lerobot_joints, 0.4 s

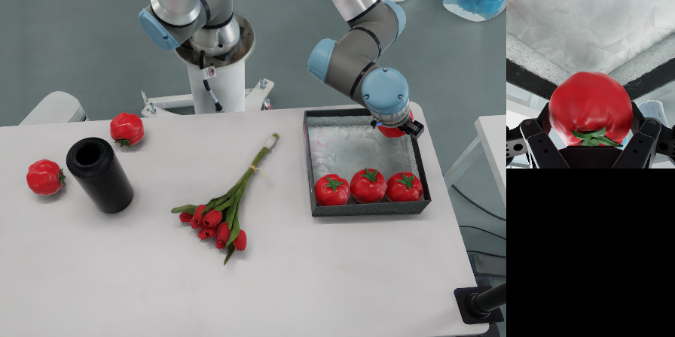R joints 165 -111 -105 -52 121 93, 147 555 101, -49 17 -86, -32 -95 0, 80. Camera 834 496 973, -44 -19 -88, -41 91 1
{"j1.pos": 164.6, "j2.pos": -111.1, "j3.pos": -105.4, "j4.pos": -51.6, "j5.pos": 121.2, "j6.pos": 92.8, "grip.pos": 91}

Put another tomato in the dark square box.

{"j1.pos": 165.1, "j2.pos": -113.6, "j3.pos": -106.9, "j4.pos": -47.6, "j5.pos": 121.2, "j6.pos": 93.4, "grip.pos": 45}
